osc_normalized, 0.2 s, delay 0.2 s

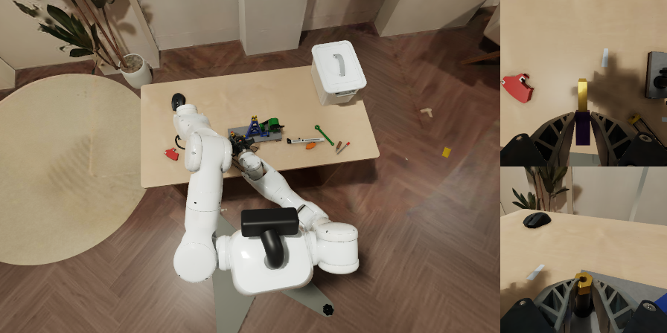R 558 108 75, 84 35 -41, 38 -92 0, 20. L 501 262 146, 13 3 -99, 16 -99 -1, 16. Camera -32 48 1280, 33 -1 -94, -5 -100 0

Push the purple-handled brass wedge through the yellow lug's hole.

[-0.002, -0.001, 0.001, 0.000, 0.000, 0.000, 1.00, 0.000, 0.000, 0.000, 0.000, 0.000, 0.000, 1.00]
